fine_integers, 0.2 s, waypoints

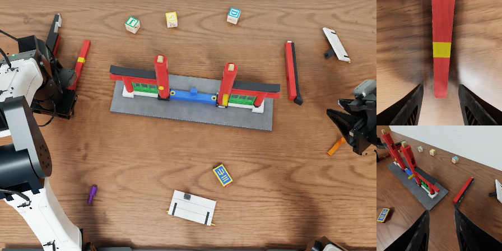R 308 -277 219, 67 56 -49, 64 -77 1, 34. L 371 358 16, 0 2 -100, -19 -98 -2, 50. Camera 31 37 885, 33 -1 -94, 1 -100 1
30752,-27732,21905,-23061,-8453,-13506,3382,37066,35842,1569,-31092,2957,39,4992

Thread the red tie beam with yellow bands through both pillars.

30752,-27662,21866,-23156,-8363,-13359,3494,37043,35806,1539,-31049,3018,-64,984
